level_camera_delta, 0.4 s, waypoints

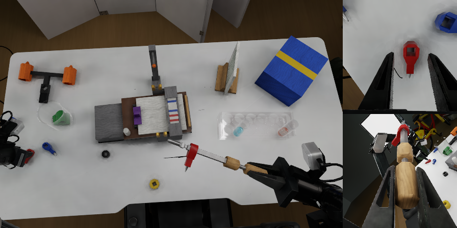R 173 574 55, -93 -19 31, 9 70 71, 22. L -475 851 140, 8 96 26, 95 1 -32, 43. Camera 895, 0 95 30, 100 0 0

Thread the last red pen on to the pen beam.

R500500500500500500478 L504532500499500499501
